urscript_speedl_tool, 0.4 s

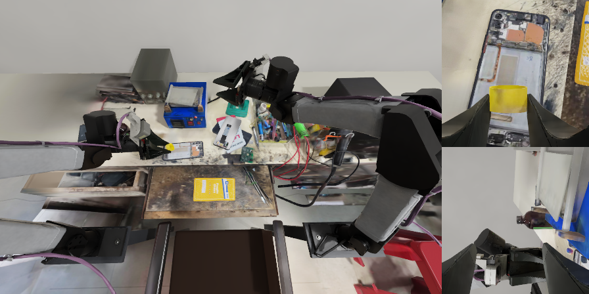R -3 354 402, -86 10 51, 16 99 7, 55. L -198 497 246, 92 33 22, 24 -2 -97, 29. Camera 633, 1 89 45, 100 -1 0

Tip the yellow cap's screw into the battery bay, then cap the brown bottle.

speedl(in_tool([0.011, 0.003, 0.010, 0.01, 0.00, 0.00]), a=5) # right
rq_move(91) # right
speedl(in_tool([0.000, -0.001, 0.000, 0.01, -0.01, 0.00]), a=5) # left
rq_move(255) # left
